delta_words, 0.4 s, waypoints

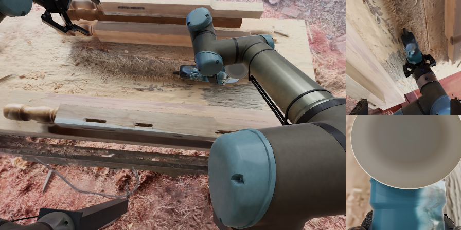R 158 715 440, 33 94 -4, -10 0 -99, 68. L -235 381 425, 75 66 -8, 33 -27 90, 88. Camera 750, -4 94 33, 100 4 0

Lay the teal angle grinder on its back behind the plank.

R down 5 close 40 L right 0 tipaway 0
